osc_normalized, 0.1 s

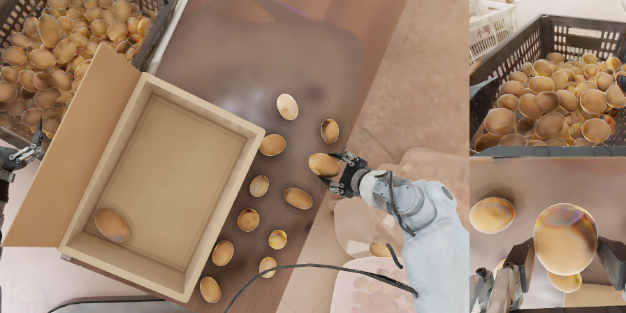R 432 -492 67, 25 29 -92, -91 40 -12, 55. L 543 207 103, 95 -16 -27, -16 -99 0, 101. Camera 437 -155 1000, 2 -12 -99, 0 -99 12

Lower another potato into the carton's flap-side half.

[0.002, 0.003, 0.009, 0.000, 0.000, 0.000, 0.18, 0.000, 0.000, 0.000, 0.000, 0.000, 0.000, -1.00]
